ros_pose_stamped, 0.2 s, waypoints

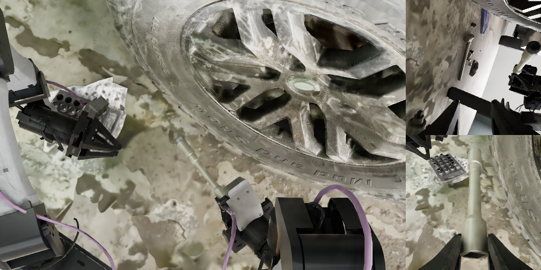R 258 36 276, 32 82 -48, 93 -36 1, 21. L 235 299 218, 25 -91 -33, 32 -24 92, 26. Camera 68 -33 1138, 30 19 -93, 54 -84 0
right_pose: {position: {x: 0.2582, y: 0.0364, z: 0.2761}, orientation: {x: -0.706, y: -0.489, z: -0.424, w: 0.286}}
right_gripper: {position: 0.0213}
left_pose: {position: {x: 0.2350, y: 0.2992, z: 0.2182}, orientation: {x: 0.788, y: 0.207, z: 0.008, w: 0.580}}
left_gripper: {position: 0.0257}

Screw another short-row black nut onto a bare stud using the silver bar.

right_pose: {position: {x: 0.2935, y: -0.0005, z: 0.3261}, orientation: {x: -0.761, y: -0.393, z: -0.505, w: 0.104}}
right_gripper: {position: 0.0000}
left_pose: {position: {x: 0.2588, y: 0.3736, z: 0.1682}, orientation: {x: 0.829, y: 0.362, z: -0.061, w: 0.422}}
left_gripper: {position: 0.0251}
